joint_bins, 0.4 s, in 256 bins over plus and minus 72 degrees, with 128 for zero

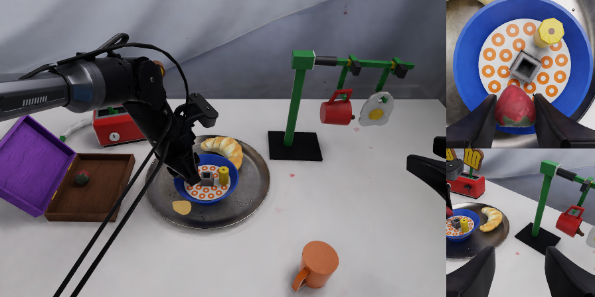R joints -25 53 -24 81 57 -111, 265 -249 247, 82 47 -32, 53 -84 10, 41. L joints -28 120 -92 -12 54 42, 403 63 80, 14 -23 -96, -88 -48 -1, 29. Camera 17 -5 497, 73 0 -68, -1 -100 -1

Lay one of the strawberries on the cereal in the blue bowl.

128 128 128 128 128 128 108 128 129 130 127 125 129 58
